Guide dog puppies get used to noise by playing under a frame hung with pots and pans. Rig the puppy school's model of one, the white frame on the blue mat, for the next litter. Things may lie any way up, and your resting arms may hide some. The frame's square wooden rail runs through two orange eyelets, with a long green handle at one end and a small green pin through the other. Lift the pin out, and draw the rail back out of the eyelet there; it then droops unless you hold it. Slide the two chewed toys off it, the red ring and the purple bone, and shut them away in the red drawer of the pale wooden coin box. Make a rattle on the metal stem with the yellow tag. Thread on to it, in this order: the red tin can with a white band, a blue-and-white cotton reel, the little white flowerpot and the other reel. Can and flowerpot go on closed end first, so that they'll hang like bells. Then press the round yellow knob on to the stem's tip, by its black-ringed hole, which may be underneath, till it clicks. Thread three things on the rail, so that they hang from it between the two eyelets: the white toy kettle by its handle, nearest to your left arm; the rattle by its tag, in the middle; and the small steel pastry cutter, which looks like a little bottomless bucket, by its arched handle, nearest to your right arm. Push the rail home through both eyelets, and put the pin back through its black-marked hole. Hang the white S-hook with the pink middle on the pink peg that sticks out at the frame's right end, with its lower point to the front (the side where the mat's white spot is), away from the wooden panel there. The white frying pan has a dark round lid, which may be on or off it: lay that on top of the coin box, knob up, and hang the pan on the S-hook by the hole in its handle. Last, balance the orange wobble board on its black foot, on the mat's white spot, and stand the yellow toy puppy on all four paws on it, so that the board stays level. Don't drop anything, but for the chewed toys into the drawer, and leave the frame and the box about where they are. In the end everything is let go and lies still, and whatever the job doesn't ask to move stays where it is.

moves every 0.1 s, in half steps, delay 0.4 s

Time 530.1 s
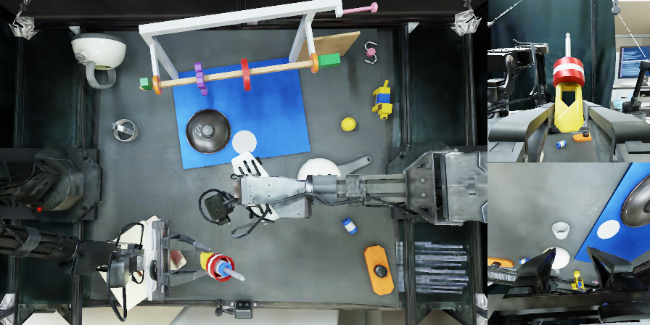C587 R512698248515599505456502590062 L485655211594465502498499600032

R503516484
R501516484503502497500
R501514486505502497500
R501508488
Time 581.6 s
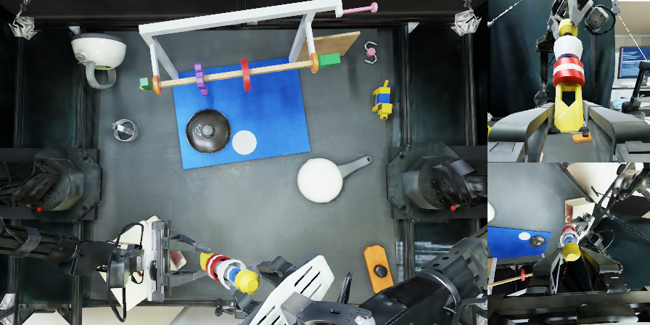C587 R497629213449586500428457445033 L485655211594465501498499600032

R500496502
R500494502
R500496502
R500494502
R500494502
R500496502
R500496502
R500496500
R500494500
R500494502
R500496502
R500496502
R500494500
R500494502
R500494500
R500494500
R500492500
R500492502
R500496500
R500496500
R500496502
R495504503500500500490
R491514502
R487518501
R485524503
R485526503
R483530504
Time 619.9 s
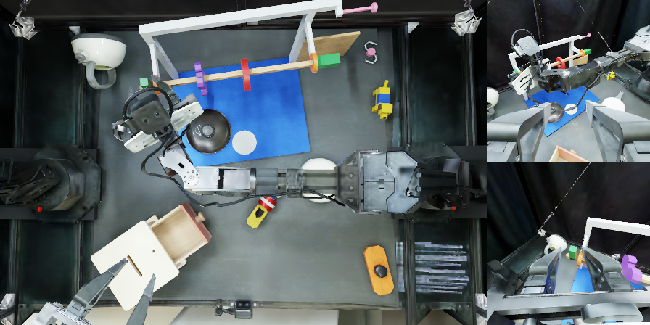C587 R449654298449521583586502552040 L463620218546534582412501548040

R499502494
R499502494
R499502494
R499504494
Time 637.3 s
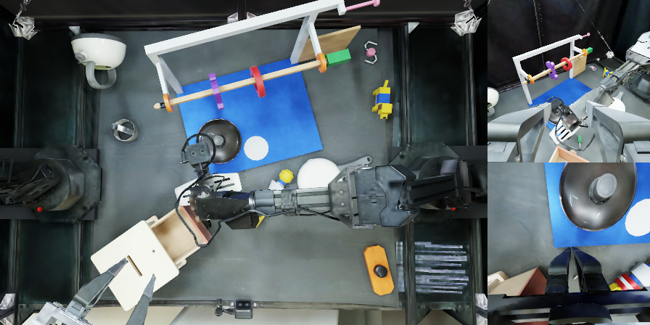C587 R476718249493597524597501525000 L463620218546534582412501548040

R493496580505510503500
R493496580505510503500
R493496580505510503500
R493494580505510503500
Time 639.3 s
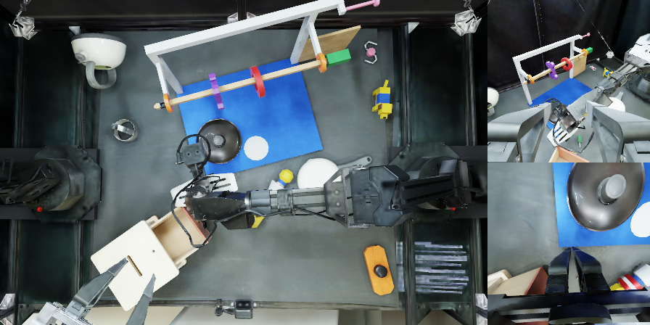C587 R474718249493597524596501526000 L463620218546534582412501548040

R490496619505514503500
R492496623505516503500
R491496627506516501500
R492496629506518501500
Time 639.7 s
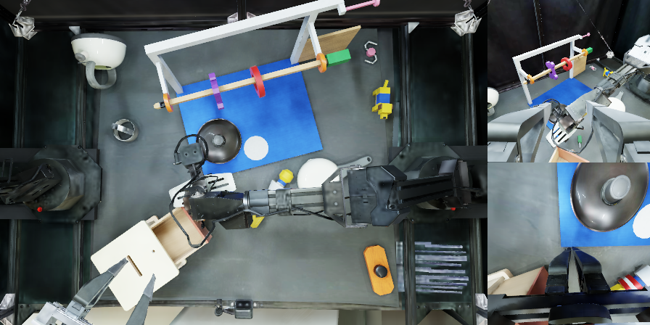C587 R473718249492597523596501528000 L463620218546534582412501548040

R493498634508518502500
R494494630507518504500
R498496631507518504500
R499496629507518504500
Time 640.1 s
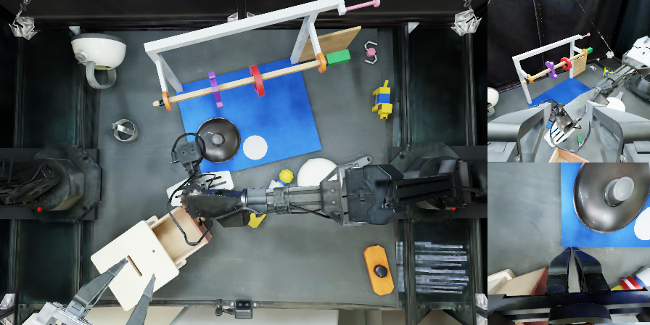C587 R472718250492597522596501529000 L463620218546534582412501548040

R499498627508518502500
R501498627508518502500
R501496627508518502500
R501496627508518502500
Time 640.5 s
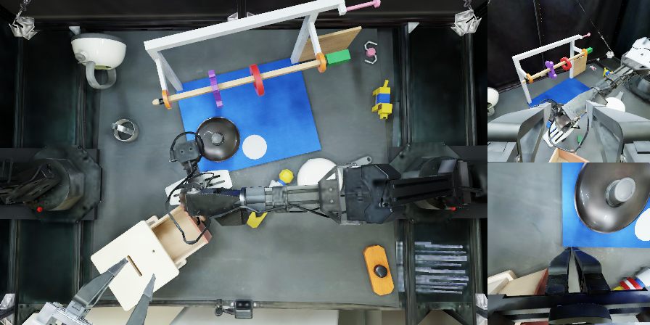C587 R471718250492597522596502529000 L463620218546534582412501548040

R501498627508518502500
R501496627508518502500
R501496627508518502500
R499496627508518502500
R499496625508518502500
R501496627508518502500
R501496625508516502500
R501496627507518504500
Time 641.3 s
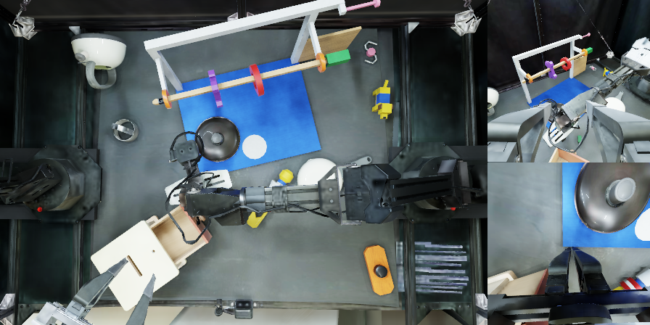C587 R471718250492597523596501529000 L463620218546534582412501548040

R498498631507518504500
R493496634507518504500
R491496635508518502500
R492498640508518500500
R489496645508518502500
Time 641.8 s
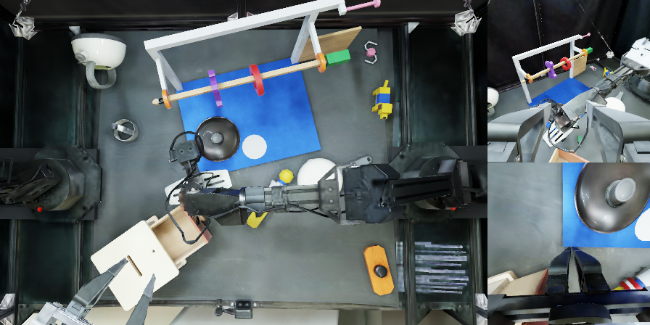C587 R471718250491597523596502529000 L463620218546534582412501548040

R489498643506518501500
R494496640508518502500
R498498641508520502500
R496498642508520502500
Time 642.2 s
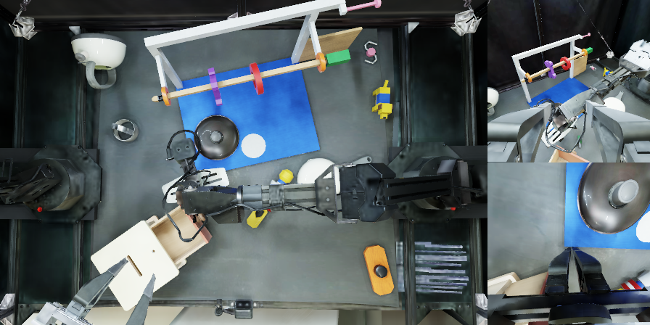C587 R469718252492597523596501529000 L463620218546534582412501548040

R493498644508518502500
R497498643508520502500
R497496645507520504500
R500496641507520504500
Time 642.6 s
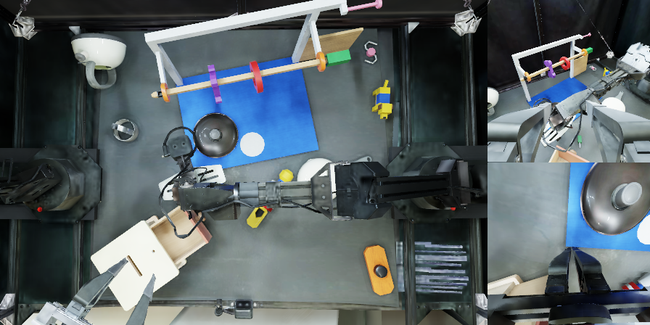C587 R467717253492597522596501530000 L463620218546534582412501548040

R499496645508520502500
R502498642508520502500
R499498643508520502500
R502498642508520502500
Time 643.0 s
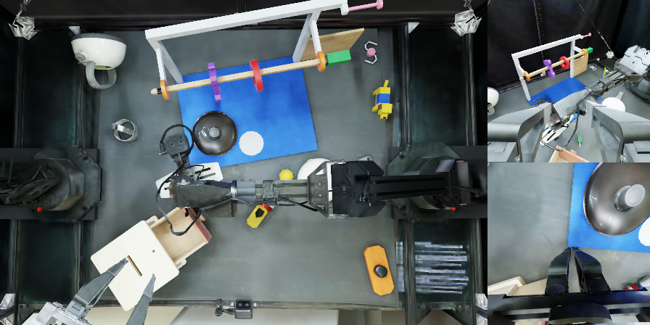C587 R465717254491597522595502530000 L463620218546534582412501548040

R504498640508520502500
R504498642508520502500
R504500640508518502500
R506500641506520501500
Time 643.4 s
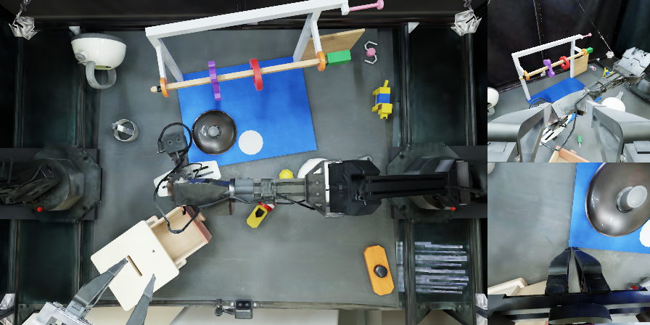C587 R464717255491597522595502530000 L463620218546534582412501548040

R503498644508520502500
R504498642508520502500
R506498643508520502500
R509498639508520500500
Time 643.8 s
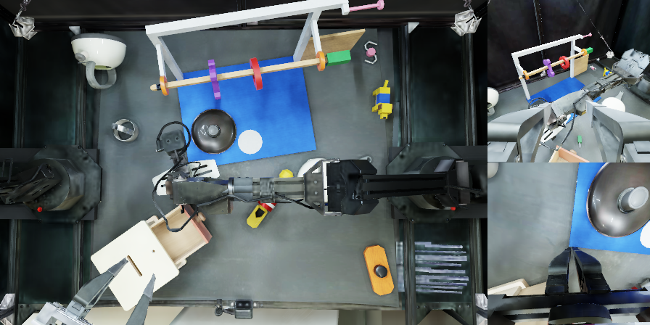C587 R463717256491597522595502530000 L463620218546534582412501548040

R509498637508520500500
R511500637508520500500
R510498639508520502500
R511498637508518502500
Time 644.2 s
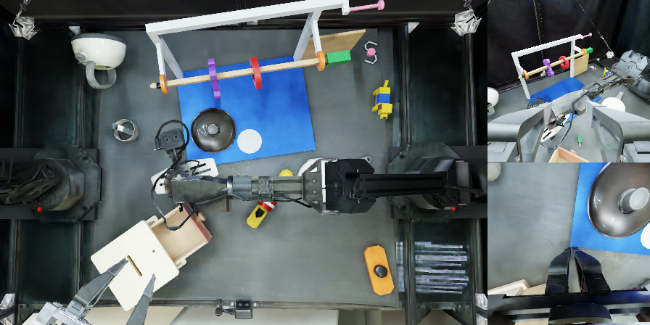C587 R463717256491597522595502530000 L463620218546534582412501548040

R511498637508518502500
R511498637508520500500
R513498638508520500500
R511498637508520500500
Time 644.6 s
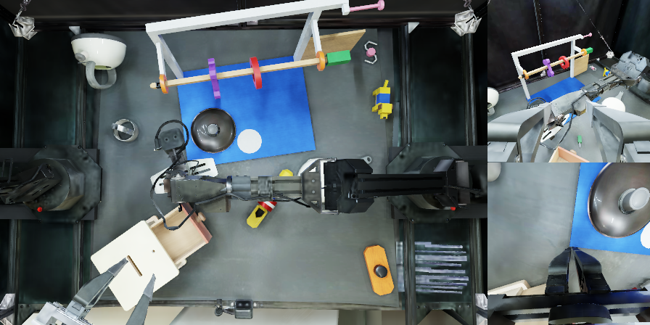C587 R462717256491597522595502530000 L463620218546534582412501548040

R513498638508520500500
R513498638508520500500
R511494607506516501500
R512490578506512501500
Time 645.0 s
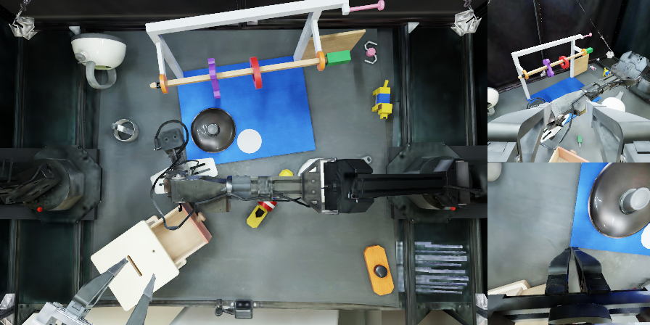C587 R462717256491597522595502530000 L463620218546534582412501548040

R510490578506512501500
R509488553504510501500
R507486526502506502500
R510472510502504502500
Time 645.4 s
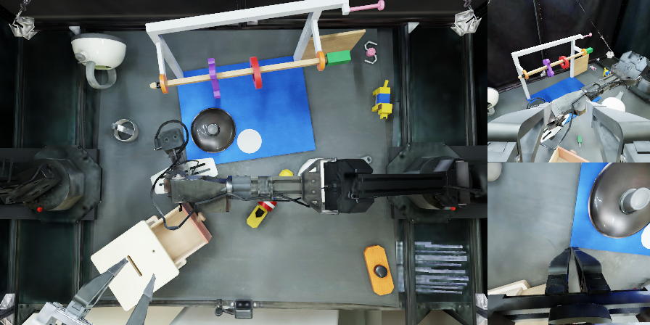C587 R462717256490597522595503530000 L463620218546534582412501548040

R511456494499500504500
R524426495
R531398497
R519408498500502508500
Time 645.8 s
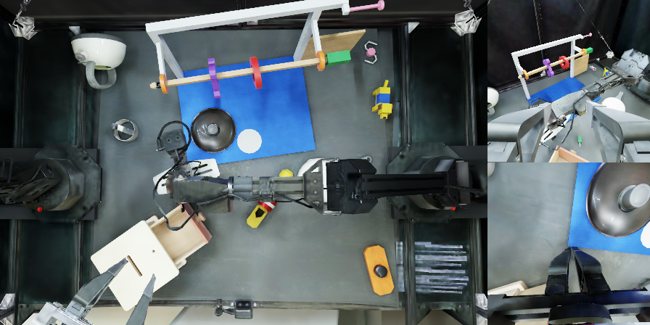C587 R464718256491597523596502530000 L463620218546534582412501548040

R504440499500500508500
R498464500
R496470501
R494468501
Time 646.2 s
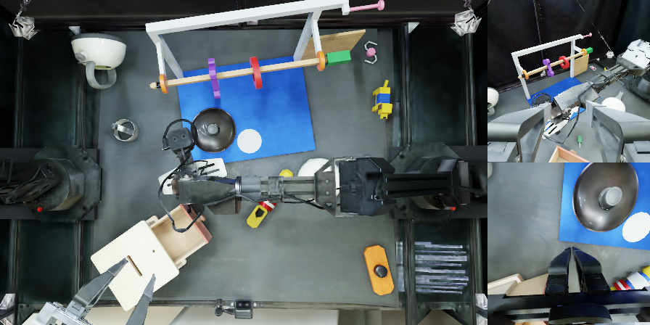C587 R469710256492597522596501529000 L463620218546534582412501548040

R494468501
R494468501
R494468501
R496474501
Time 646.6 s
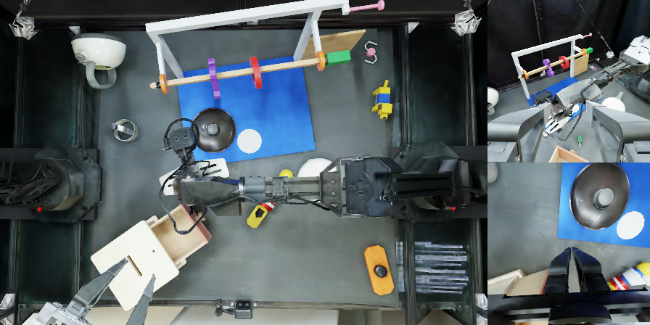C587 R470709256493597522596501529000 L463620218546534582412501548040

R496484501
R498494502
hold
hold
R498496502
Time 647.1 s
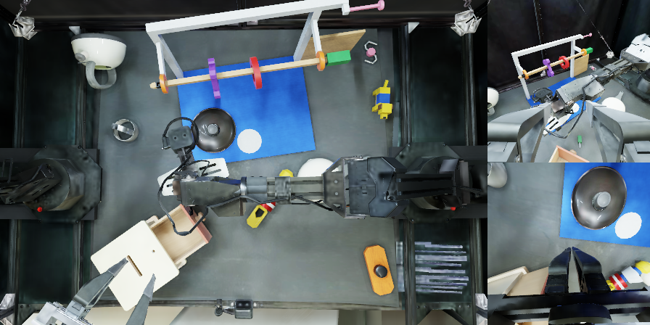C587 R469706256490597522596503529000 L463620218546534582412501548040

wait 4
R498496498
hold
R500496502
hold
hold
R534476495487512495514
R564452489475524491507
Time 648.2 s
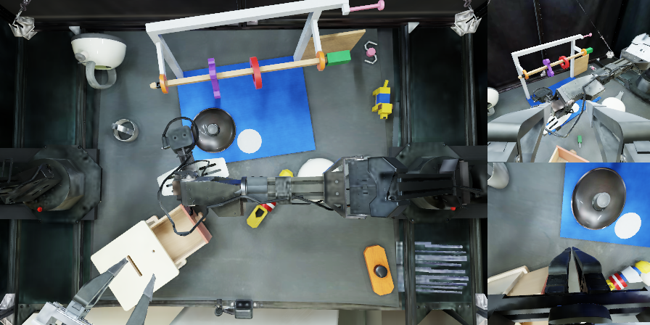C587 R469706256490597523596503529000 L463620218546534582412501548040

R583438483467532491506
R587438486465534490500
R587444488465536490506
R582450489465536490505
R580460491465534490507
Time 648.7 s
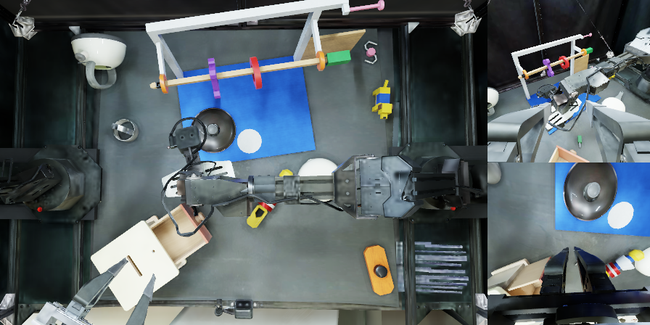C587 R477698252494599512598503520007 L463620218546534582412501548040

R575464492465534490505
R572470497466534488507
R567472500466536488505
R563476503466536488507
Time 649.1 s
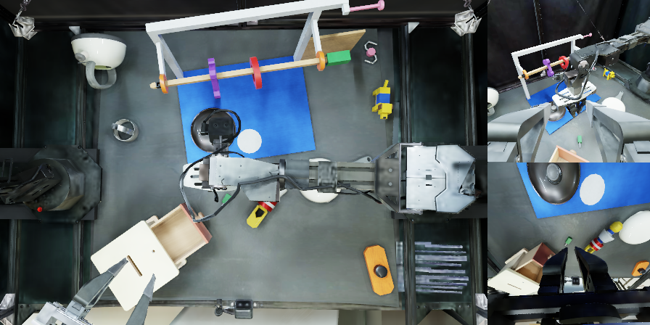C587 R491686249498600492600502499014 L463620218546534582412501548040

R560478507465538490505
R556480508468538489508
R552482513468538489505
R550486515466538488507
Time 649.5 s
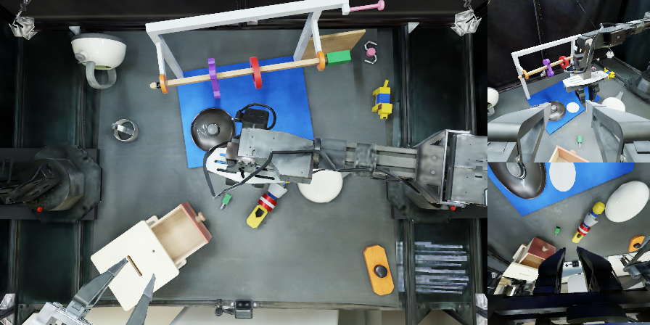C587 R502678248498596474598496479023 L463620218546534582412501548040

R549488519466538488505
R546488524468540489507
R544488524468540487505
R542492525466540488507
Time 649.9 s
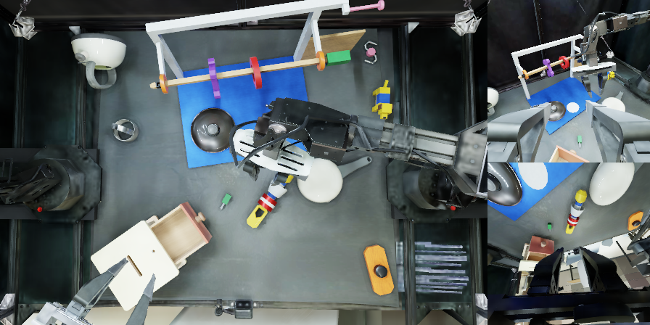C587 R511672249494590458591488460032 L463620218546534582412501548040

R542492525466540488505
R541494529466540488505
R541496529466540486500
R540498531466540486500
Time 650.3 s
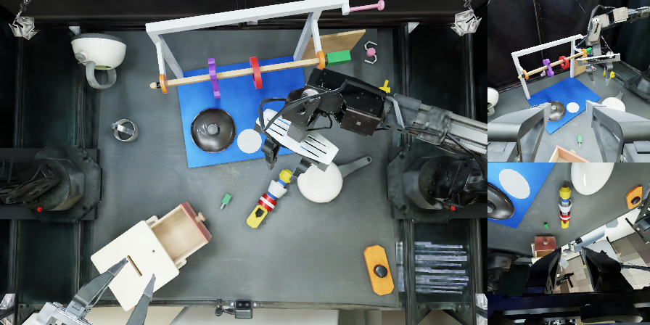C587 R519667254485582445579477444040 L463620218546534582412501548040

R542498532466540488500
R542498532464540488500
R540500533464540488500
R540502531461538490500
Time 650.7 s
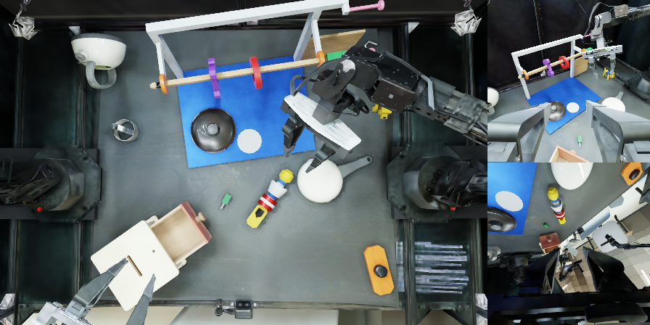C587 R526663259475574437564464432045 L463620218546534582412501548040

R538500531461538490500
R540502531461540490500
R539504529461540490500
R537504529459538491500
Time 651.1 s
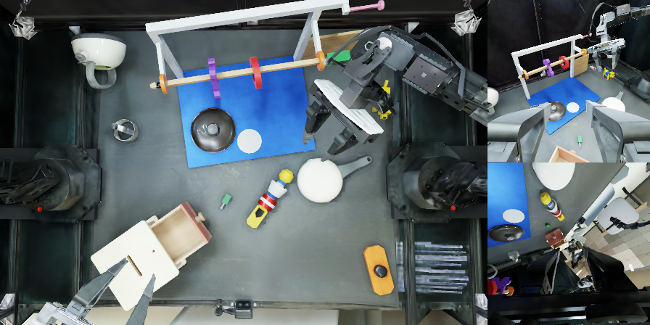C587 R534660264462564433546450427045 L463620218546534582412501548040

R535504528459538493500
R533502528456538495500
R532502530456538495500
R528504531456536496500
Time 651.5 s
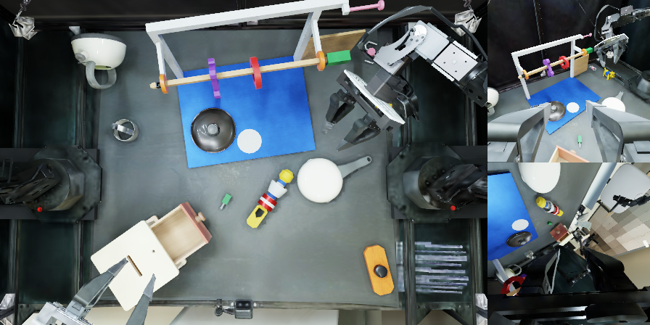C587 R541659269449554433527436428045 L463620218546534582412501548040

R526504530455536498500
R523504534453536500500
R521504537453536500500
R515504544452536502500
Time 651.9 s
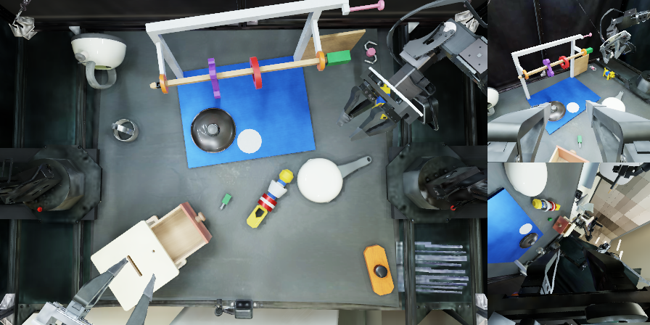C587 R547657274436542436512423437045 L463620218546534582412501548040

R512506550452536504500
R508508557451536508500
R507510563453538508500
R503512572455538511500
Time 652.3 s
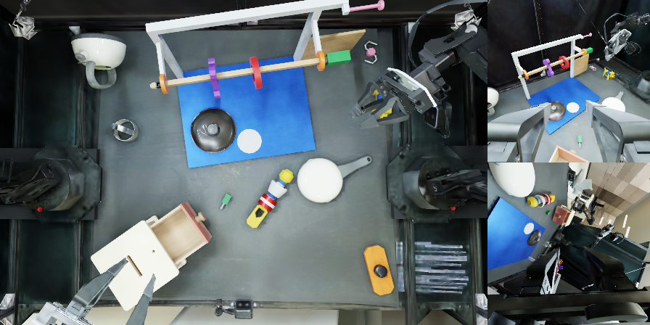C587 R551656279423530443501412452045 L463620218546534582412501548040

R499514582455538511500
R497518589457538511500
R496520585463534510500
R498520575468528507500
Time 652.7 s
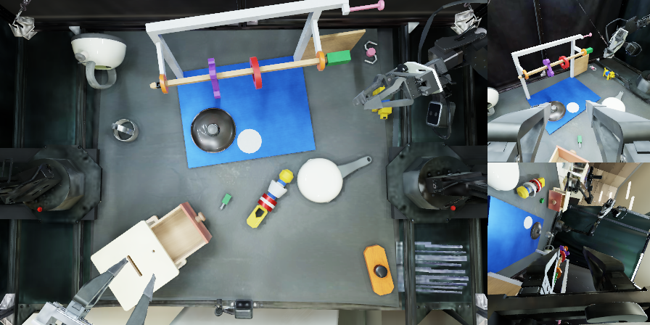C587 R552656289412516456497405470045 L463620218546534582412501548040

R496520565472522508500
R497520559476518507500
R499520553478516506500
R500520545481516504500
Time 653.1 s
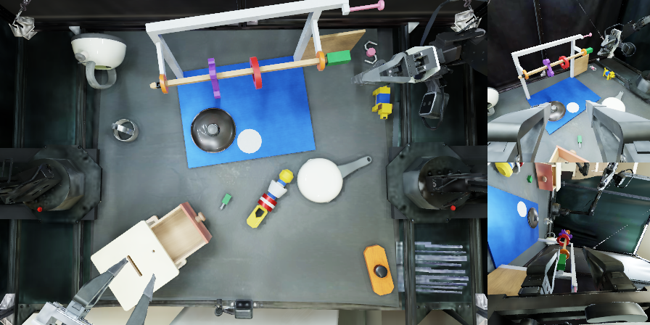C587 R552657301405506471498401486045 L463620218546534582412501548040

R502518539481514504500
R502518537481512504500
R503520535483510504500
R503518533483510504500
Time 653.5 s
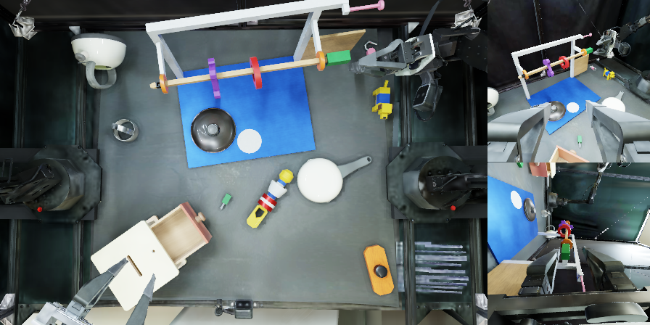C587 R550658308403503478499400491045 L463620218546534582412501548040

R503518535483510504500
R504516529483510504500
R503516523485508503500
R504516519487506503500
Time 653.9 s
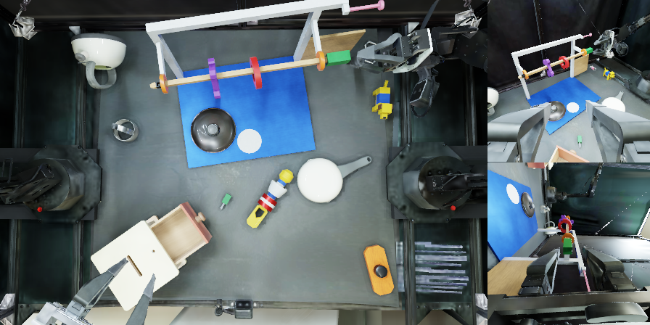C587 R550659311402501481500400495045 L463620218546534582412501548040

R505516515485504503500
R505516515487504503500
R505514515487504501500
R505514515487504503500
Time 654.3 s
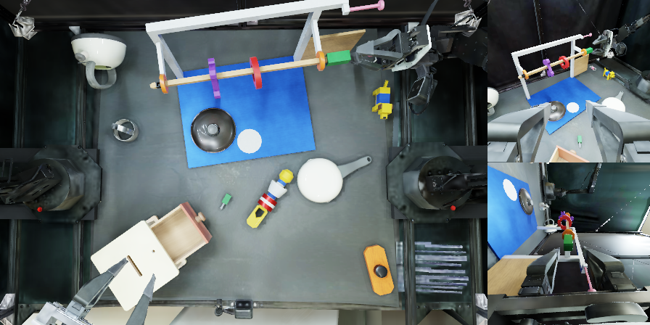C587 R550659313401501484500400496045 L463620218546534582412501548040

R505514513487504503500
R505516513487504503500
R505514515487504503500
R505514515487504503500
R505514515487504503500
R505514513487504503500
R505514515487504503500
R505514515487504503500
R505514515487504503500
R505514513487504503500
R505514515487504503500
R505514515487504503500
R505514515487504503500
R505514515487504503500
R505514515487504503500
R504510511491504502500
R503506505
R502504502
R500504500
hold
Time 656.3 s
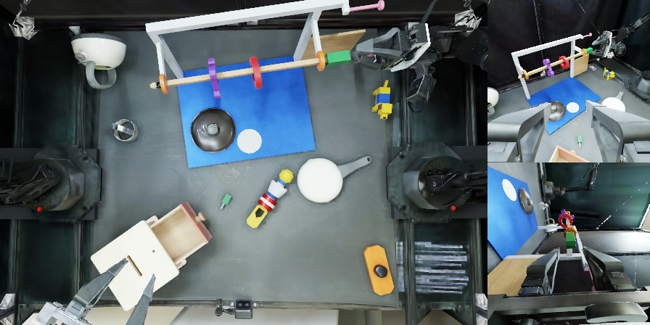C587 R550661315401499485501400500045 L463620218546534582412501548040

L515514524502494502500
R502504500 L529524547502490502500
R500504500 L539534566503486503500
L528526549502488502500
L527524545502490500500
L532530548502488500500
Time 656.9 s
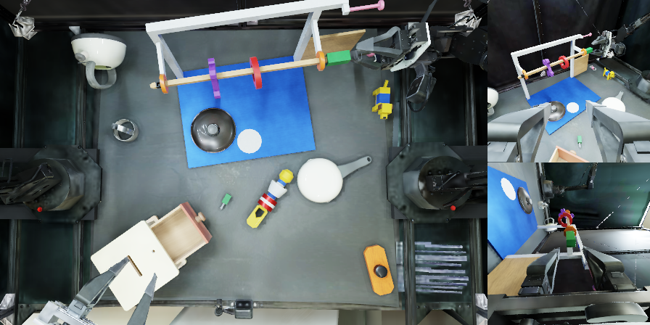C587 R550661315401499485501400501045 L465622221544534583412500547040

L540534560502486500500
L541538566504482501500
L541542566506484501500
L539544564506484501500
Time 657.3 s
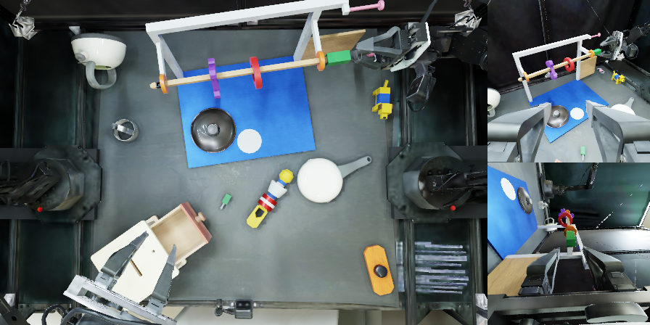C587 R550661315401499486501400501045 L470626230538533586409500541040

R487500493 L537544565506484501500
R474500488500498498500 L536546567506484501500
R463500482 L535542567506486501500
R460496479 L535542567504486501500
